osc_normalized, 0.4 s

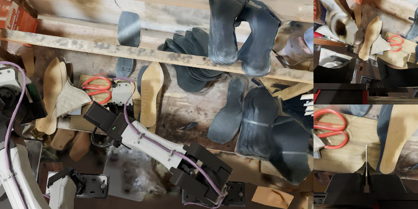R 239 78 48, 58 1 -82, 8 -100 4, 2. L 229 353 178, 63 18 -75, 27 -96 -1, 71. Camera 56 -36 983, 24 1 -97, 5 -100 0

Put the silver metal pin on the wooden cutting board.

[0.006, 0.000, 0.012, -0.001, -0.006, 0.001, 1.00, 0.000, 0.000, 0.000, 0.000, 0.000, 0.000, -0.66]
